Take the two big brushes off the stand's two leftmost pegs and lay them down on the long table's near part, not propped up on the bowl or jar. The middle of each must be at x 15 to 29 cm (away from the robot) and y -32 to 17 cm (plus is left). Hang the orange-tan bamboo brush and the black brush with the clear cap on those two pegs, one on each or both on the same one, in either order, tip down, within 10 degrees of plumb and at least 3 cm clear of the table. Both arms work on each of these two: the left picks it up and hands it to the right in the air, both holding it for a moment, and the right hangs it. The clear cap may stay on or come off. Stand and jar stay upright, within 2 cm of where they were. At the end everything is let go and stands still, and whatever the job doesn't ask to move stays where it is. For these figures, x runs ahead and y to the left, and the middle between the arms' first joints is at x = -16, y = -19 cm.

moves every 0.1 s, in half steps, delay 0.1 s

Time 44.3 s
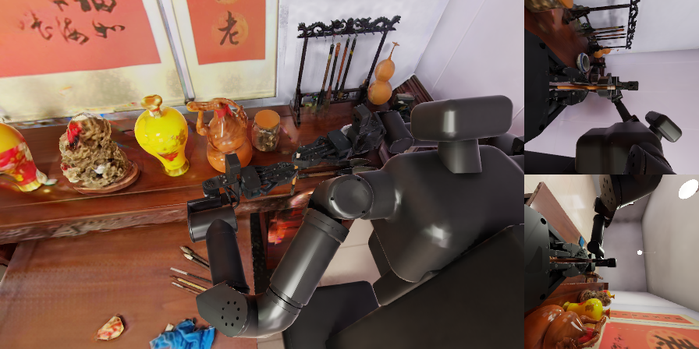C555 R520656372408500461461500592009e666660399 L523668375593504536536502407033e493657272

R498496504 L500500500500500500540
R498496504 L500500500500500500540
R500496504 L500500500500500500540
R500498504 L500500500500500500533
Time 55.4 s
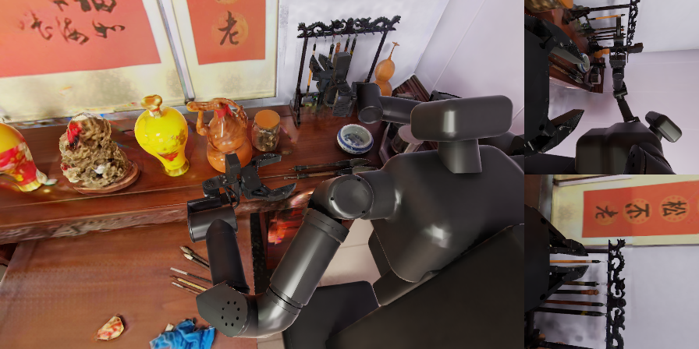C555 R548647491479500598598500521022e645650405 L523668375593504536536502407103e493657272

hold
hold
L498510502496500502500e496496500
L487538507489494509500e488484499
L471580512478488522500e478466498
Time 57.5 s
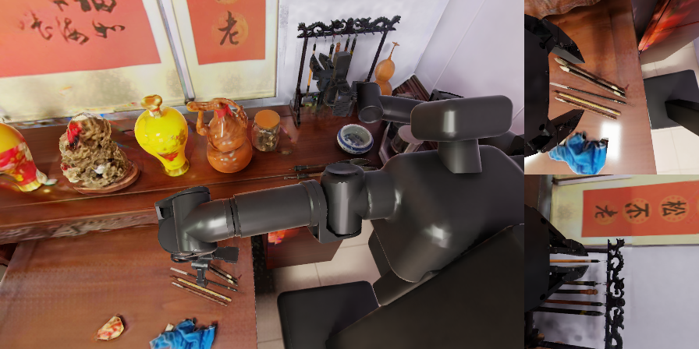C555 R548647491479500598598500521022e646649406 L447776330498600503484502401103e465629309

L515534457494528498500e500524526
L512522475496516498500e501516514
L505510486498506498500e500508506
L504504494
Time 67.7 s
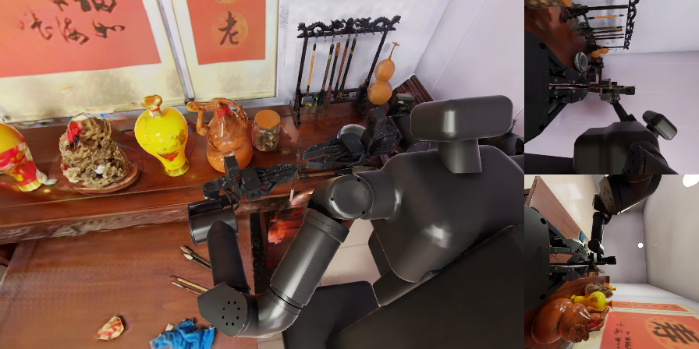C555 R527656374406500467467500594022e675660396 L524668374593500536536501407007e494658272

R478498500502486500500
R482498501
R484498499
R484498495
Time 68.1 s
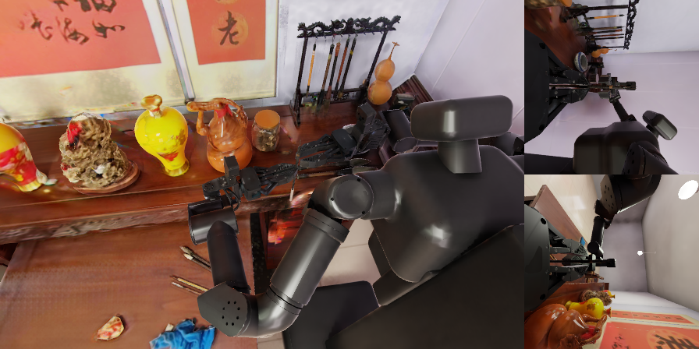C555 R523655374408500461461500592022e669659399 L524668374593500536536501407007e494658272

R486500497
R486502495
R486502495
R492502497500500500477
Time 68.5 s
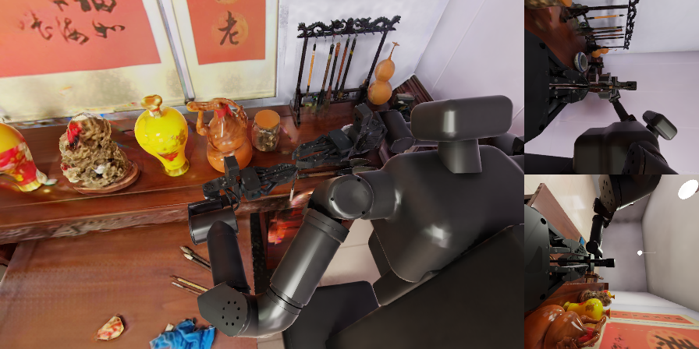C555 R521655372408500461461500592022e666660399 L524668374593500536536501407007e494658272

R498502500500500500477
R500502502500500500485
R500502500500500500492
R500502498500500500492
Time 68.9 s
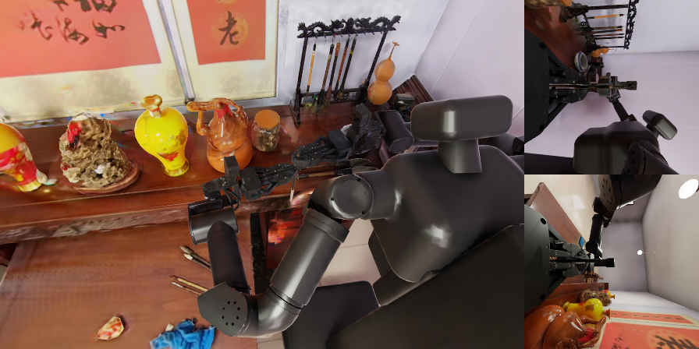C555 R520655373408500461461500592008e666660399 L524668374593500536536501407007e494658272

R498502498500500500492
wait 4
L502500502500500500540
L502500502500500500540
L502500498500500500540
R502498502 L502500498500502500532
L500500498500500500520
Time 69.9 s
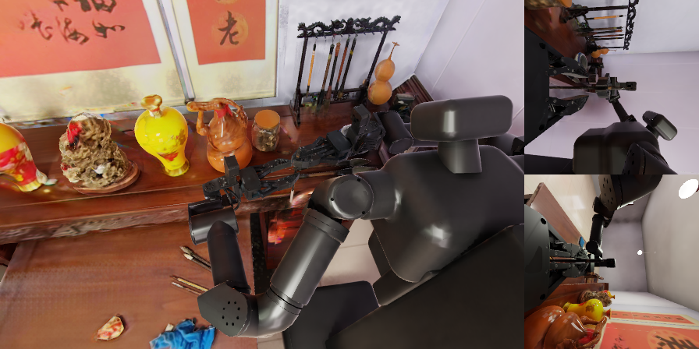C555 R520656372408500461461500592008e666660399 L524668374593500536536502407053e494658272

L500500500498500500511
hold
hold
hold
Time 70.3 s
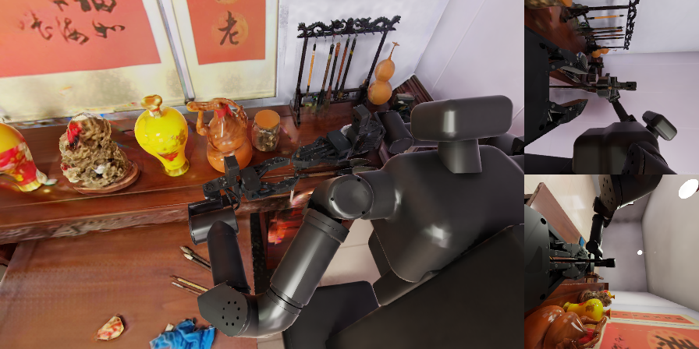C555 R520656372408500461461500592008e667660399 L524668374593500536536501407064e494658272

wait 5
R504498522500510500492
R511498543500520500492
R517500560500528500492
R521500566500532500492
R516500545500522500492
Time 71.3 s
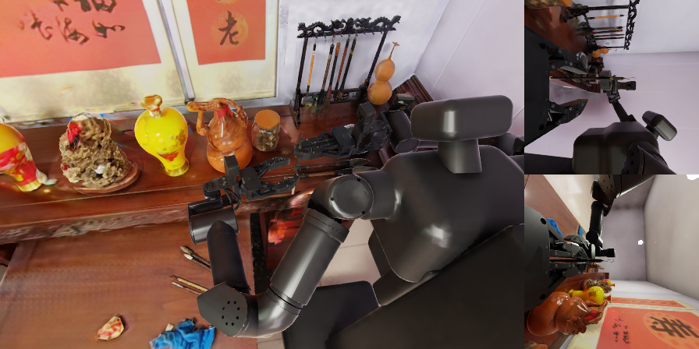C555 R523655384402500480480499598008e672660397 L524668374593500536536501407064e494658272

R514498545500522500492
R517498562500528500492
R514500545500520500492
R514500547498522500492
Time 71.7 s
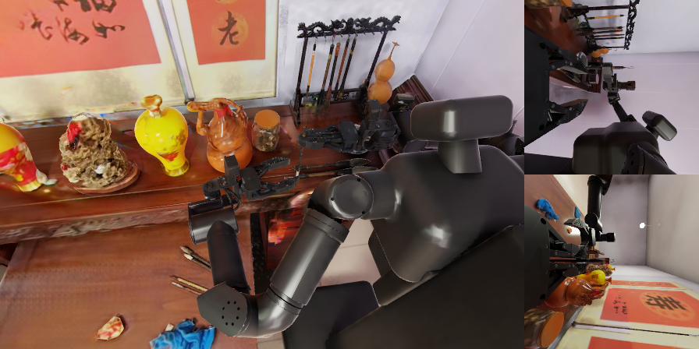C555 R526655394400500495495499600008e677660395 L524668374593500536536501407064e494658272

R519498562498530500492
R516500545500522500492
R515500543500522500492
R517500562498530500492
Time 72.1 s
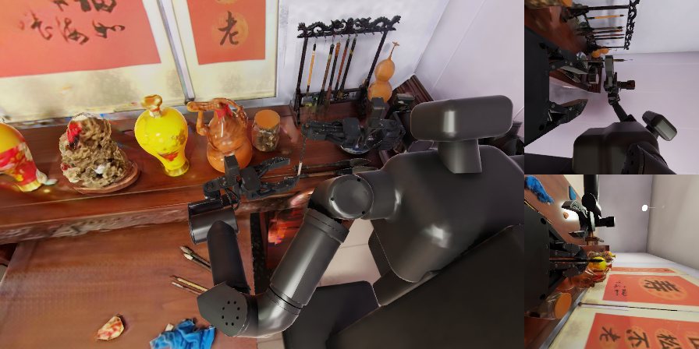C555 R529654406401500515515499599008e679660394 L524668374593500536536501407064e494658272

R514500545498520500492
R514500545500520500492
R519498564500530500492
R514498545500522500492
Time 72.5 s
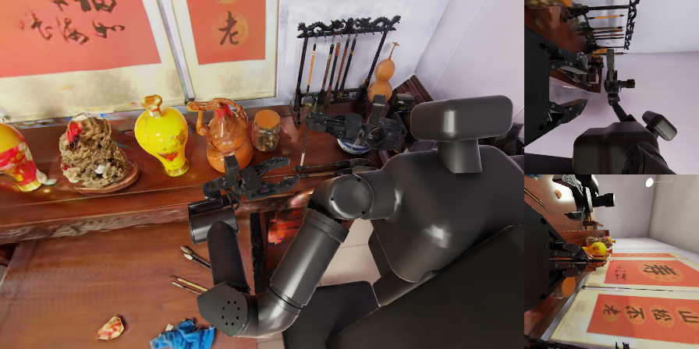C555 R533654418406500534534499594008e680661393 L524668374593500536536501407064e494658272

R513498543500520500492
R517500560500528500492
R512500545498522500492
R512500547498520500492
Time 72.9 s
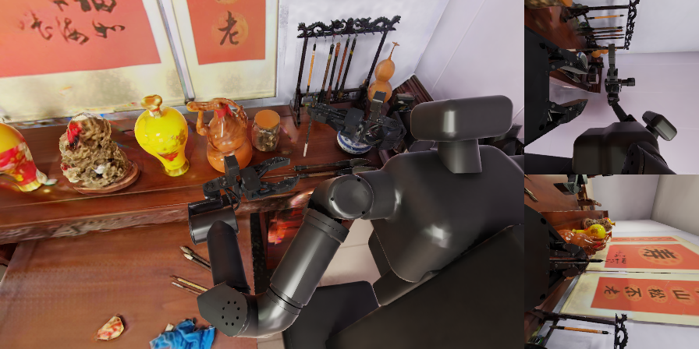C555 R536653428413500549549499587008e679662393 L524668374593500536536501407064e494658272

R517498562500526500492
R516500553500524500492
R514500551500522500492
R517500564500526500492
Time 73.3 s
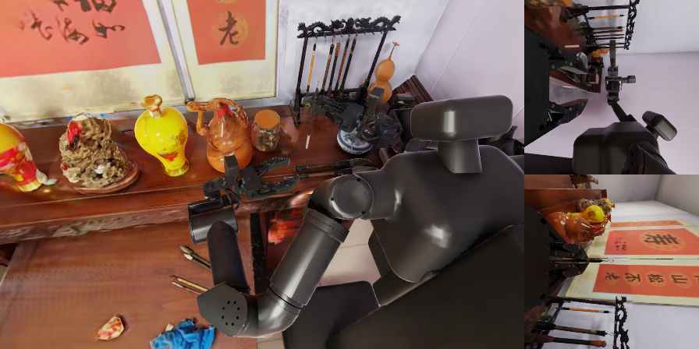C555 R540653439422500563563499578008e676663394 L524668374593500536536501407064e494658272

R515500559500524500492
R515500559498522502492
R519500568498524502492
R521500566500524500492
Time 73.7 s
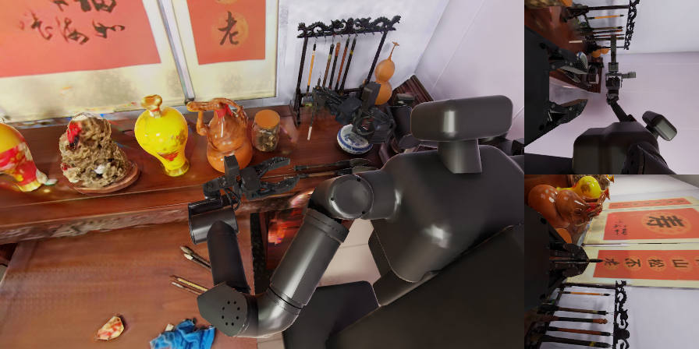C555 R544652453435500576576500565008e671664395 L524668374593500536536501407064e494658272

R519500564500524500492
R519498568500524500492
R520496572500524500492
R513496543500516500492
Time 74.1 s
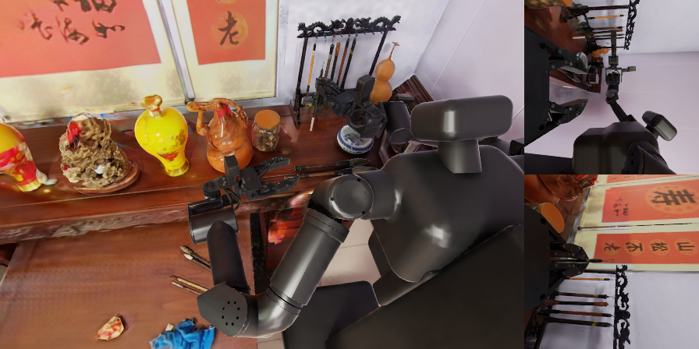C555 R548653466449500586586500551008e666664396 L524668374593500536536501407064e494658272

R511496543500514500492
R515498559500520500492
R524496572500524500492
R513496543500514500492
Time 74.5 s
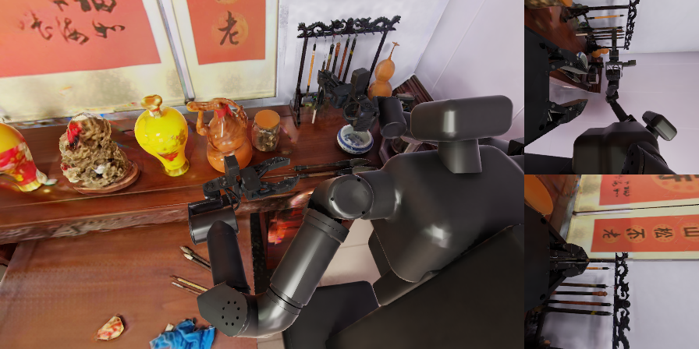C555 R552652477461500592592500539008e661664398 L524668374593500536536501407064e494658272

R512496545500514500492
R514498553500518500492
R516496555500518500492
R511494545500514500492
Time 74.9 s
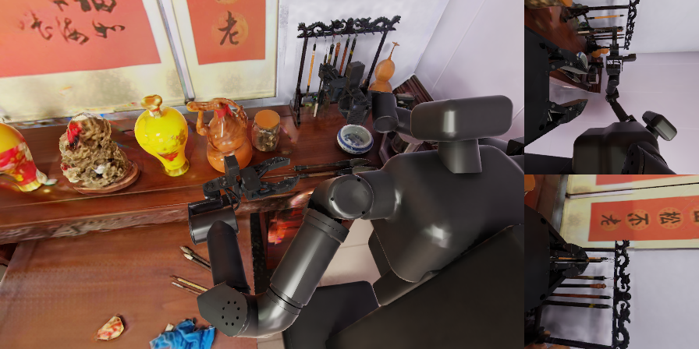C555 R555652487471501596596500529008e656663399 L524668374593500536536501407064e494658272

R508494527502510500492
R502496522e491482511
R498500524e493480511
R500496524500502498492
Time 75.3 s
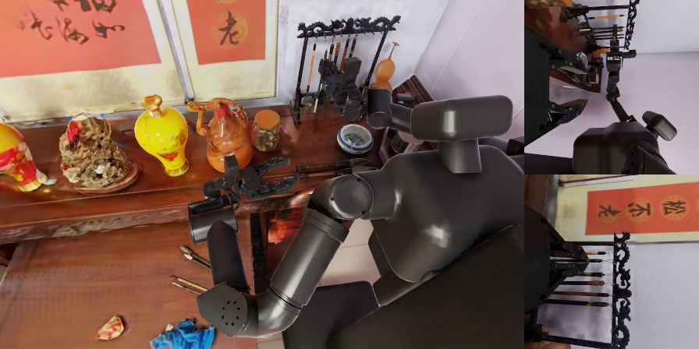C555 R556652492475500597597500525008e652661400 L524668374593500536536501407064e494658272

R499498518
R497500514500502500492
R499500516
R499498516500502502492
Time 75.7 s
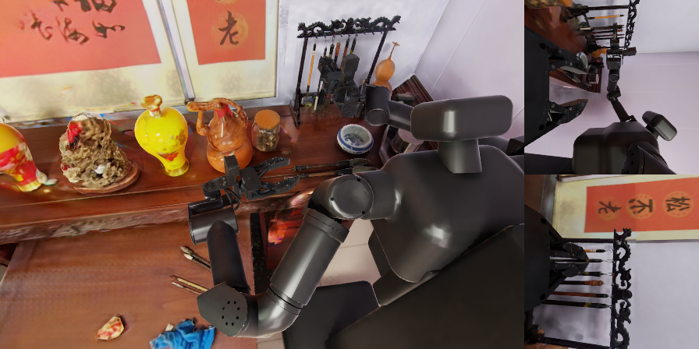C555 R555652496476500597597499524008e651659401 L524668374593500536536501407064e494658272

R501496516
R499496508e495484508
R500496504e499486508
hold
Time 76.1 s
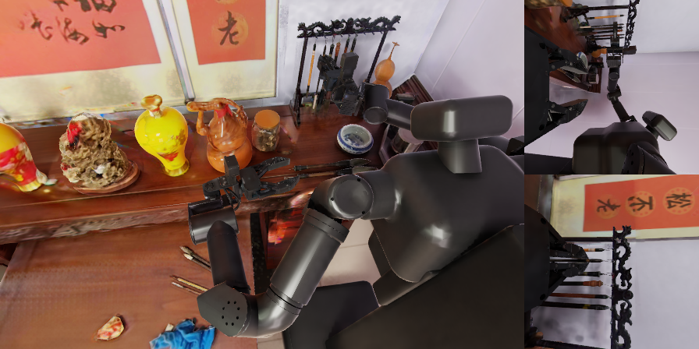C555 R555651497477500597597501523008e650658402 L524668374593500536536501407064e494658272

hold
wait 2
R500500506
R499500512
R497498512
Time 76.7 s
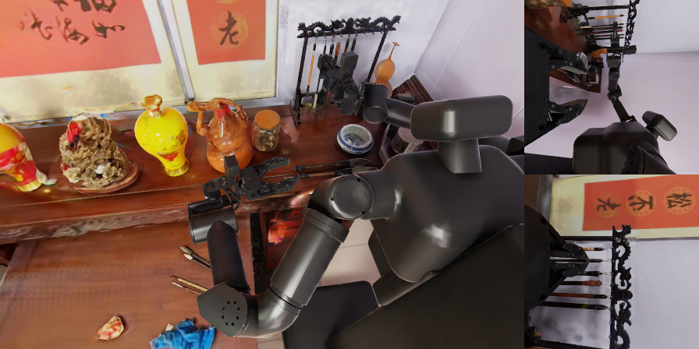C555 R555652499477500597597500523008e650657402 L524668374593500536536501407064e494658272

R497498510
R497498508
R498498506
R498496504e497484508
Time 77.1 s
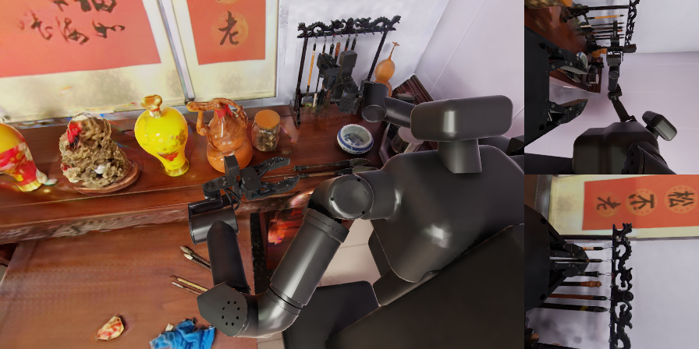C555 R555652500477500597597500523008e649656403 L524668374593500536536501407064e494658272

R498496504e497484508
R500498506
R500500504
R500500504
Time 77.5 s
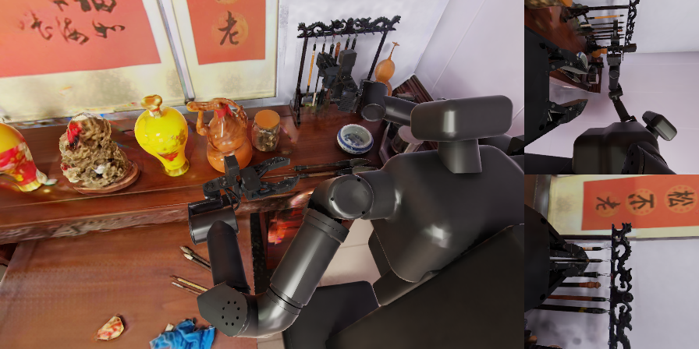C555 R555651501477500597597500523008e648655403 L524668374593500536536501407064e494658272

R500498504
R500498506
R498498506
R498498506e496486506
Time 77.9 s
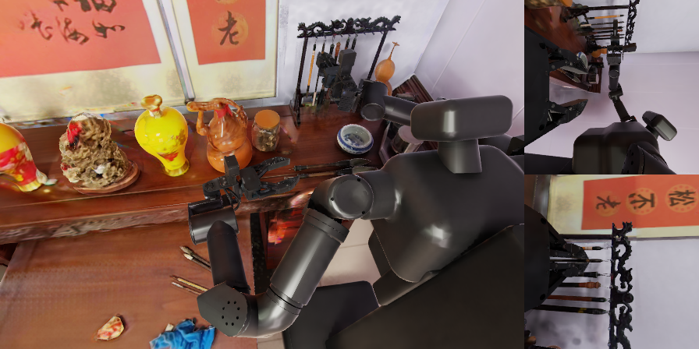C555 R554651502477500597597501523008e648654404 L524668374593500536536501407064e494658272

R498498506e495484508
R500498506
hold
hold
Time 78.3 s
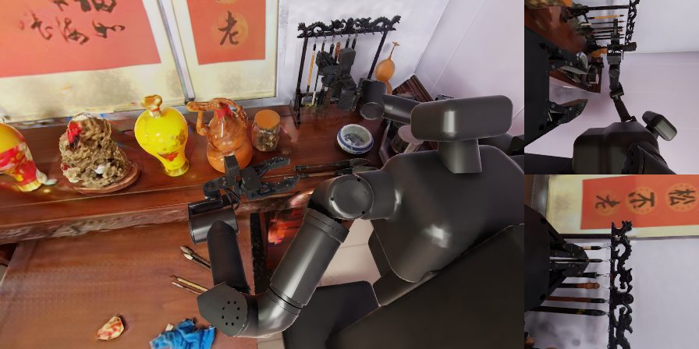C555 R554651503477500597597500523008e648653404 L524668374593500536536501407064e494658272

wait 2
R498504500
R498508500
R498508500500502500516
R500506498500502498516
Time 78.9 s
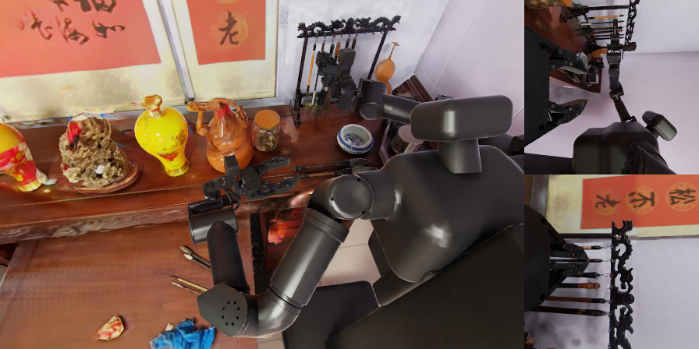C555 R554652503478500598598500522009e647653404 L524668374593500536536501407064e494658272

R498504498500500498513
R500502498500500500506
hold
hold
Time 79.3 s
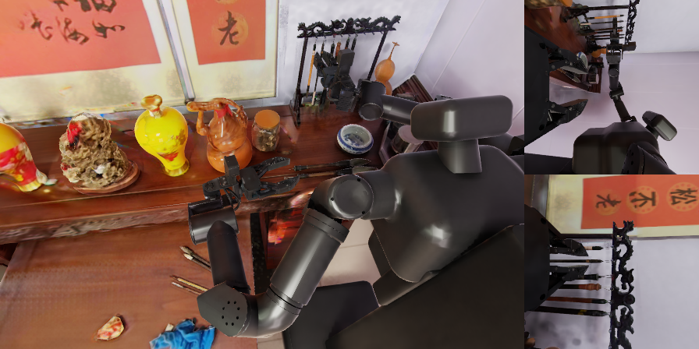C555 R554652503478500598598500522023e647653404 L524668374593500536536501407064e494658272

hold
hold
R506498478
R509496457
R511484443500498500510
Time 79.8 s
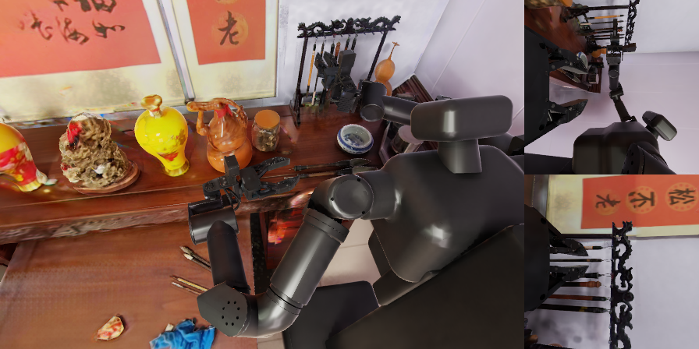C555 R556651497479499598598500521024e651653404 L524668374593500536536501407064e494658272

R511476441498498498510
R510474453500498500508
R509480461502498500525
R513494467500500500524e522494502
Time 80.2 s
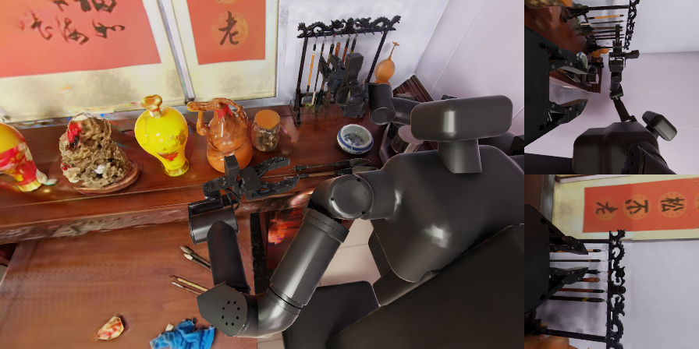C555 R558647489478499598598500522038e656653404 L524668374593500536536501407064e494658272

R510502469498498500517
R506500474500498500506
R503498484
R503502486500500500515
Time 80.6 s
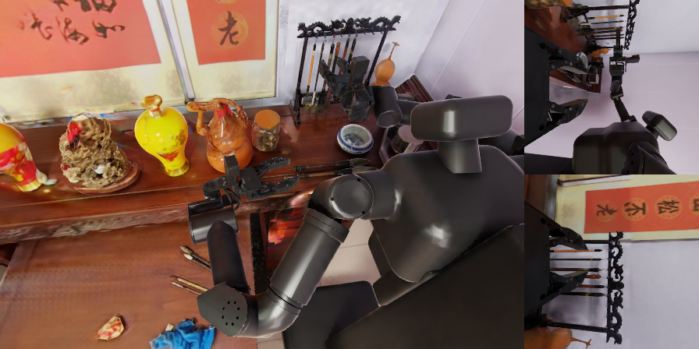C555 R560647484478500598598501522056e659653404 L524668374593500536536501407064e494658272

R505502486500500498515
R503504486500500498511
R503502486
R503502484
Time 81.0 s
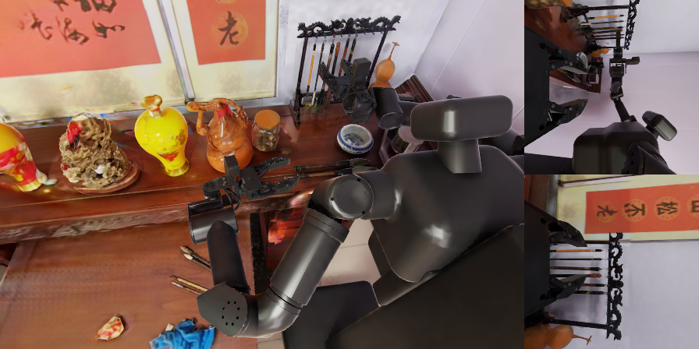C555 R561647481478500598598500522069e660653404 L524668374593500536536501407064e494658272

R503504488
R500504494
hold
hold
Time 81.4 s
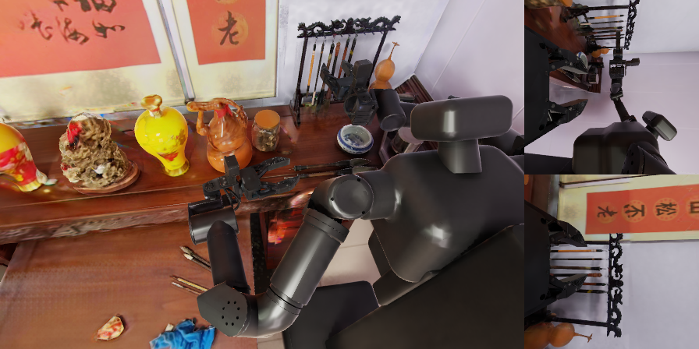C555 R561647480478500598598500522069e661653403 L524668374593500536536501407064e494658272

hold
hold
hold
hold
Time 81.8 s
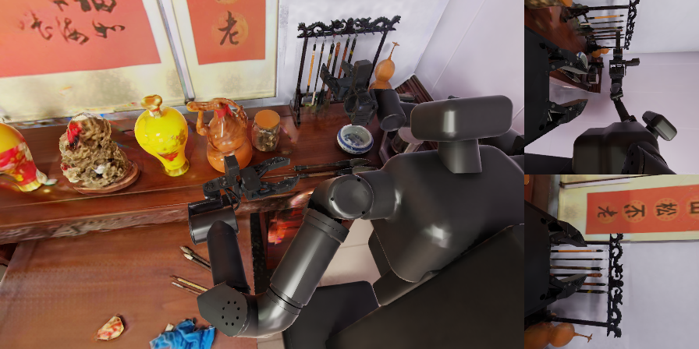C555 R561647480478500598598500522069e661653403 L524668374593500536536501407064e494658272

hold
hold
hold
hold
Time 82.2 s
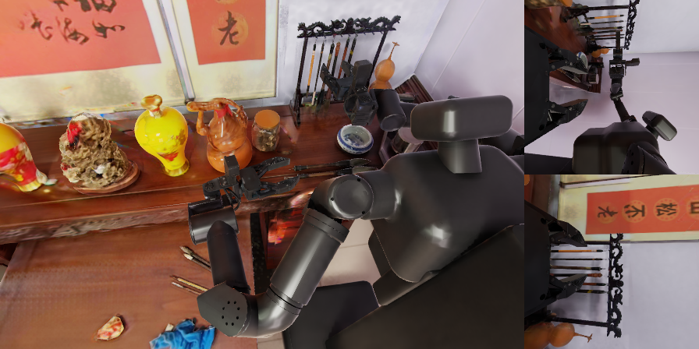C555 R561647480478500598598500522069e661653403 L524668374593500536536501407064e494658272

hold
hold
hold
hold
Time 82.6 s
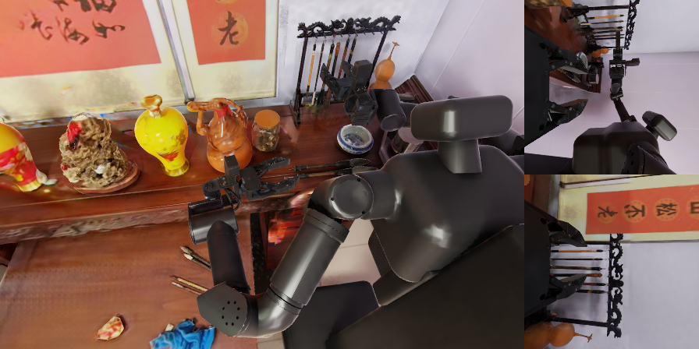C555 R561647480478500598598500522069e661653403 L524668374593500536536501407064e494658272

done
